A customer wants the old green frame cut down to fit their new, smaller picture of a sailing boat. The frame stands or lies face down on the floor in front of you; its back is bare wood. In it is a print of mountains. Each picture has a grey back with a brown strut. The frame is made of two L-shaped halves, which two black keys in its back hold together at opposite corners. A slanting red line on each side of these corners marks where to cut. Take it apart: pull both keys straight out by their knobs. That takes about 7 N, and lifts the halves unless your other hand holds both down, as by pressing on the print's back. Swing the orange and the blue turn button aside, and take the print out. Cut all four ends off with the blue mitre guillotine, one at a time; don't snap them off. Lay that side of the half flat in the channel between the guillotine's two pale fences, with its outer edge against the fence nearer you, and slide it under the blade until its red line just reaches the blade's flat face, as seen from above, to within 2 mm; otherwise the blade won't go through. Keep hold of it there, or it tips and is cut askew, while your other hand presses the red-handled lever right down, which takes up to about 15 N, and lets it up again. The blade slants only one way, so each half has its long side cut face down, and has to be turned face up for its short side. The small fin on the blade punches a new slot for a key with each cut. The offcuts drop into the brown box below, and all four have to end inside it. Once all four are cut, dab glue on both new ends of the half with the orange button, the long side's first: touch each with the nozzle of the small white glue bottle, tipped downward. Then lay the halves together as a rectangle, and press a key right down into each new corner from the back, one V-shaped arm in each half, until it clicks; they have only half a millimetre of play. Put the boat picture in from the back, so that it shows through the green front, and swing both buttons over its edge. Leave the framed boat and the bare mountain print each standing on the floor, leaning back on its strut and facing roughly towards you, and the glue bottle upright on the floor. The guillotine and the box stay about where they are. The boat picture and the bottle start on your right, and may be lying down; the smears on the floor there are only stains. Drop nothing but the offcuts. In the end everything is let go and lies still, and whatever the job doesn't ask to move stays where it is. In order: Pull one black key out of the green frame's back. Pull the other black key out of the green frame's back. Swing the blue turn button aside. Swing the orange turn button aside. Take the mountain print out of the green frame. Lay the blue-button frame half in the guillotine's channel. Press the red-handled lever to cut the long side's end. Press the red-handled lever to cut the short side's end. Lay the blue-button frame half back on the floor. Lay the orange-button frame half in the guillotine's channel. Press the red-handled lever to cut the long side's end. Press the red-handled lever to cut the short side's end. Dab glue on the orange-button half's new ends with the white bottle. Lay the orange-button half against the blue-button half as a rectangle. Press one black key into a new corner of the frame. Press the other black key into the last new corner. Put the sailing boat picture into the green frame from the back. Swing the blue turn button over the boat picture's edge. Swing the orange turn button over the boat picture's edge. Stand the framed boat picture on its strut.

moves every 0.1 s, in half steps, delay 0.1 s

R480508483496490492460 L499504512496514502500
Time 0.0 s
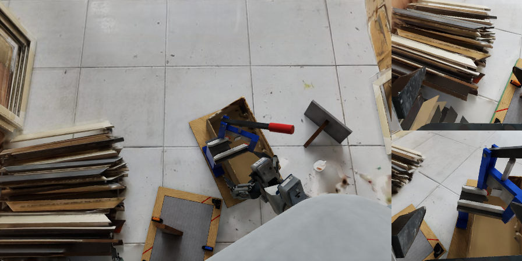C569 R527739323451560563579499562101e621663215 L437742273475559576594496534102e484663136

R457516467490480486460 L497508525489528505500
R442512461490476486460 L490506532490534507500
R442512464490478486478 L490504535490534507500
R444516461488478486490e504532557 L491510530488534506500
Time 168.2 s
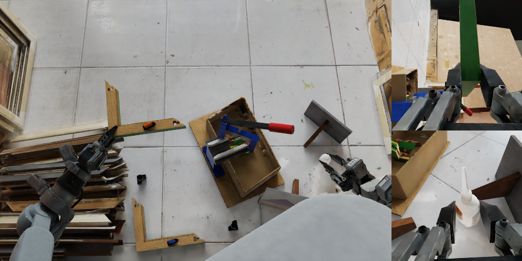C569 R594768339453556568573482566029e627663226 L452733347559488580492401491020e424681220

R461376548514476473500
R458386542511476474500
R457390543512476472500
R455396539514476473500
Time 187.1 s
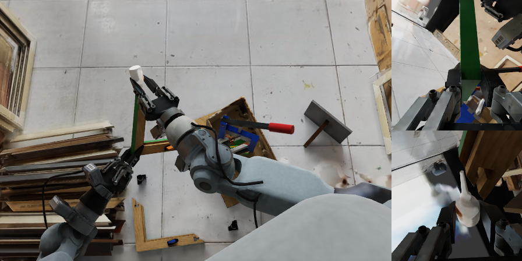C569 R465705367439507579425463445029e594690279 L467734336561488578560443444020e423681207

R488502486
R493502490
R495502494
R495502494
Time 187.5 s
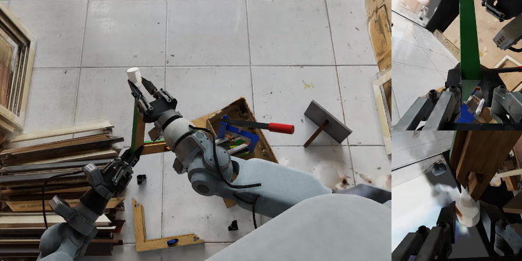C569 R464705366439507579425463445029e594691279 L467734336561488578560443444020e423681206

R495502494
R495502494
R495502494
R495500494
R496500495
R496500495
R496500495
R496500495
R496500495
R496500495
R496500495
R496500495
R498500496
R498500496
R498500496
R497500498
R497500498
R498502496
R498502496
R497500498
hold
R506500509
R518500520
R525500530 L481500482493498493490
R533500540 L461500465484498484490
R533506540491498491500 L447506450481496482490
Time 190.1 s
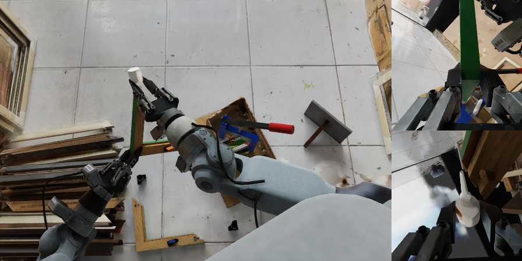C569 R465706368437508577427462444029e597689281 L464734333560489579557436448020e422680204

R528510537483492483500 L451504451484496481490
R523498536483488483500 L456504452484498481490
R522496535482488485500 L453504452484496481490
R523500536480488483500 L450504453484496481490
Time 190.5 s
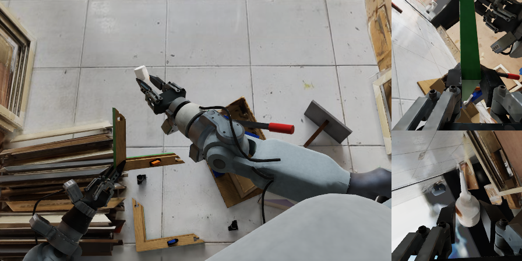C569 R469711371432529567427462443029e601685287 L454734324556490582548423458020e418676195

R522498535480488483500 L454506450482498480490
R522498538481490482500 L451504451483496483490
R521502537481490482500 L451504451483496483490e494482457
R517494534466514510500 L454504450484496481490e494484459
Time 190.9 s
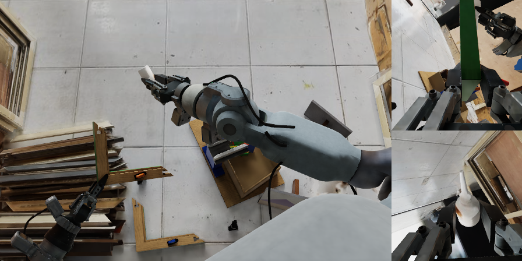C569 R470714373430549552429462441029e602682292 L444735314554494584538413469020e415672188

R516488533451540539500 L452502454484496481490
R512494518442548547500 L451504451481496482490
R516500519442548544500 L450502453483496483490
R517496522442548544500 L472504470490498490490
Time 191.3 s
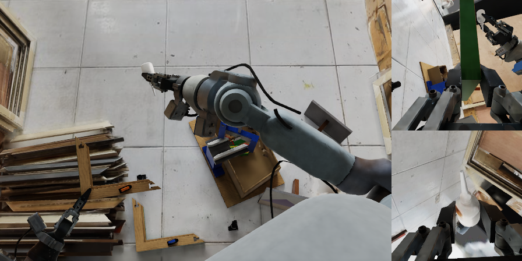C569 R471713375430549552436425484029e595688285 L435736305551497586526405482020e413668182

R515498520442548544500 L491502489
R518500520442548544500 L498502496
R517502517442548544500
R517502517440548543500e464514467
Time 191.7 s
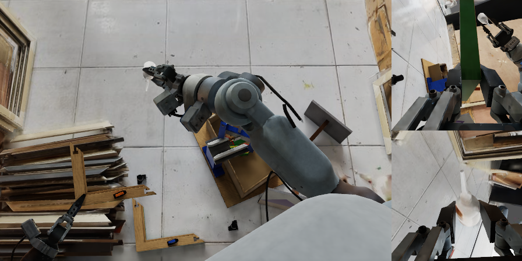C569 R471713375431549553468413538029e583695273 L434736304550498586525405483020e412667180

R516502516439548545500e473508479
R518504515441548542500
R514504512442546544500
R493500527455518532500e480498528
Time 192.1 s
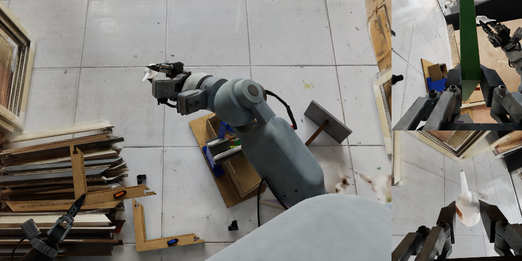C569 R471713375432550554508432573029e575697269 L434736304550497586525405483020e412667180

R480498549471490521500e514484598
R478496570481482513500
R468498566478482514500
R470500567476482513500e485462614
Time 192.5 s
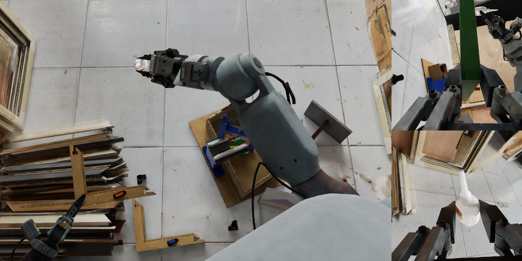C569 R462712382419547535511454588029e570693284 L434736304550498586525405483020e412667180

R472500571476484513500e487454618
R473512569480486508500
R465514563480486508500
R483510544488494504500
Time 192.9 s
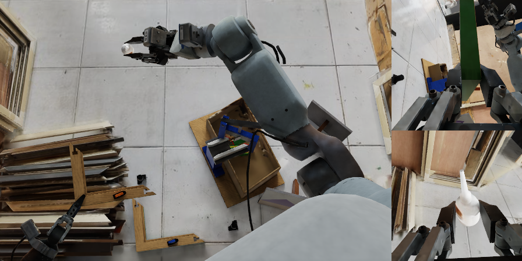C569 R454712393411543517502468595029e565686302 L434736304550498586525405483020e412667180

R487510540489498502500e483464552
R482512536488496504500e481458555
R485510546490498500500
R498508530493500500500
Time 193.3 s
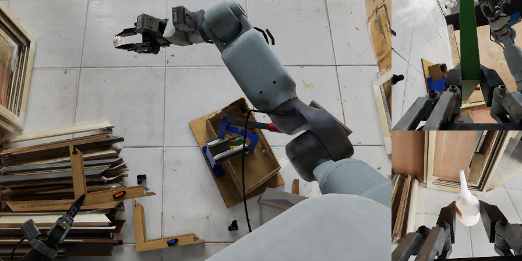C569 R449713400410543511500474597029e559679312 L434736304550498586525405483020e412667180

R495508521
R494510523496502499500
R493506524496502499500
R497504522496502499500e496474527
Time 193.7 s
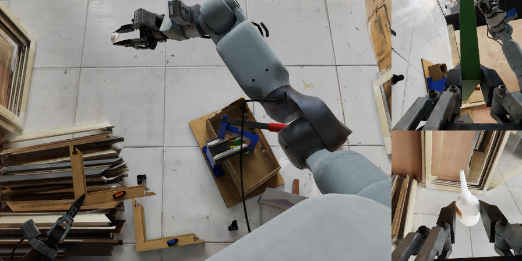C569 R446715403410543510500476597029e555674317 L434736304550498586525405483020e412667180

R499504519e500476524
R503508520497500498500
R501504520
R499502519
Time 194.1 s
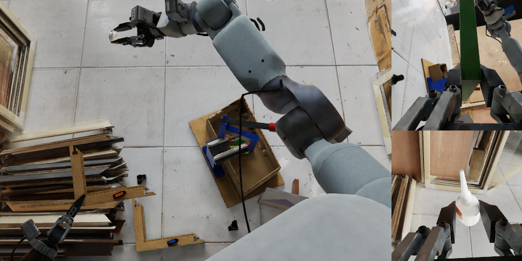C569 R445717405410544509499478598029e553670320 L434736304550498586525405483020e412667180

R499500512
R506498509
R506496509
R506496509
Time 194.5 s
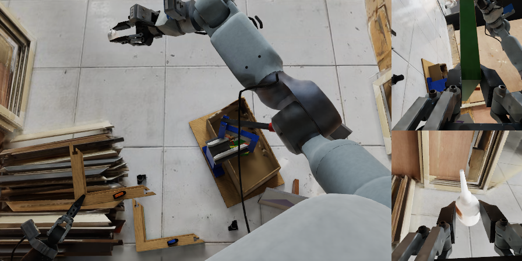C569 R444717405410544509499479598029e552669322 L434736304550498586525405483020e412667180

R505496506
R505496506
R505496506
R507498507
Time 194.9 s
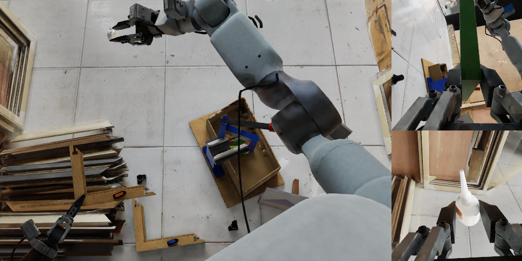C569 R444717406410544509499479598029e552669322 L434736304550498586525405483020e412667180

R507498507
R507500507
R507498507
R505498506
R505496506
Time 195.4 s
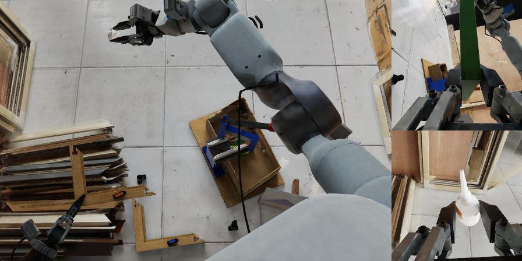C569 R444717406410544509499479598029e551668322 L434736304550498586525405483020e412667180

R505496506
R505498506
R493516524496506499500
R478534541492510497500
R474546543492516494500
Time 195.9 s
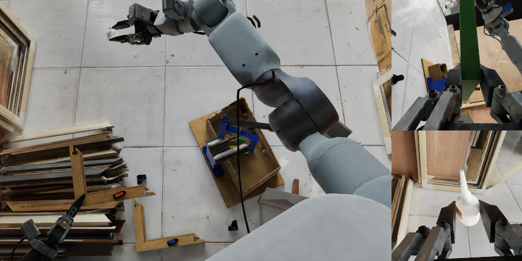C569 R441720409411544511502480598029e547665323 L434736304550498586525405483020e412667180

R482556539494520491500
R493570524497524490500
R497570515499528492500
R504574498501528491500
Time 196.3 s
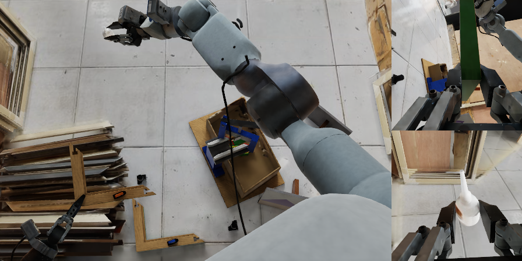C569 R438732415417550525518480596029e539662323 L434736304550498586525405483020e412667180

R504570488500528493500
R507560480502528497500
R511556478502528497500
R518556471501528498500e530554448
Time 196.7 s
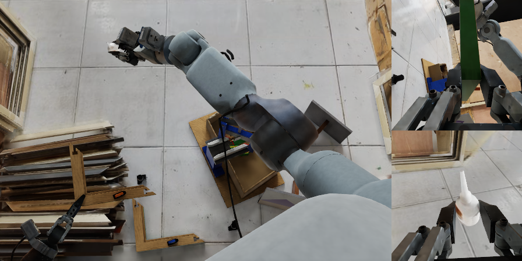C569 R439746411427553542536477591029e543675312 L434736304550498586525405483020e412667180

R519552469500526500500e529546452
R525556461501522498500
R526552460499522502500
R524548456498520503500
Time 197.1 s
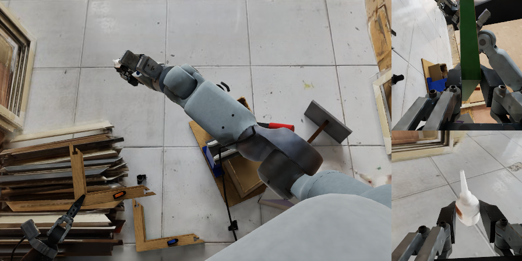C569 R442757403435552555551476583029e547684301 L434736304550498586525405483020e412667180

R529546459498522503500e524528459
R532544459497520505500e530524465
R532546451496514502500
R535544454494516505500
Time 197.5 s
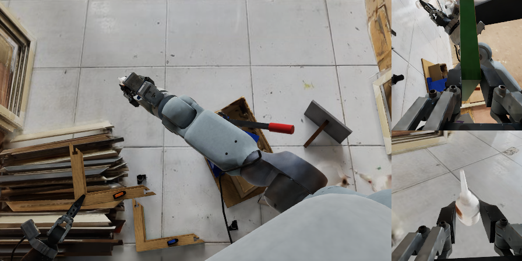C569 R445764395440551562561479577029e550689292 L434736304550498586525405483020e412667180

R531540453494516508500
R532538451494516508500e529516469
R536540452493514507500e535512475
R533538450494508505500
